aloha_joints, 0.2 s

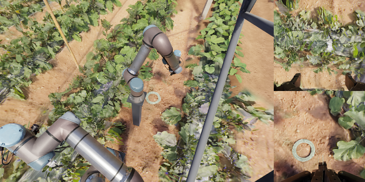R joints 316 -60 118 -147 -93 177, -277 -756 743, -3 5 -100, -76 65 6, 2. L joints 73 -127 113 -102 -82 -16, 366 362 1214, 46 -1 -89, -1 100 -1, 88. Camera -215 348 1941, 17 -52 -83, -95 -32 0
[1.271, -2.209, 1.965, -1.772, -1.438, -0.278, 1.00, 5.516, -1.042, 2.051, -2.574, -1.632, 3.090, 0.02]

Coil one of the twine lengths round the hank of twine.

[1.271, -2.209, 1.965, -1.772, -1.438, -0.278, 1.00, 5.525, -0.991, 2.016, -2.601, -1.622, 3.107, 0.00]
